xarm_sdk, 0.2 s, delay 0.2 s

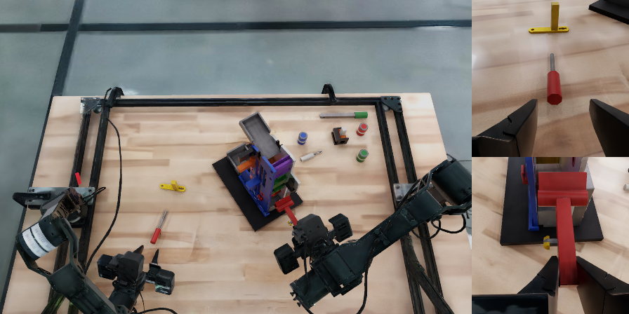R -65 -134 108, 66 33 -68, 47 -88 3, 12. L -108 242 55, 83 -22 -51, -24 -97 2, 38. Camera -310 11 1041, 43 1 -90, 0 -100 -1
right.set_servo_cartesian([-64.8, -134.4, 108.3, 177.7, -47.0, 29.6])
right.set_gripper_position(124)
left.set_servo_cartesian([-107.9, 242.2, 55.4, 177.4, -59.6, -11.8])
left.set_gripper_position(406)

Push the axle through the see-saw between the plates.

right.set_gripper_position(0)
left.set_servo_cartesian([-96.7, 241.2, 46.9, 177.0, -59.6, -11.2])
left.set_gripper_position(401)
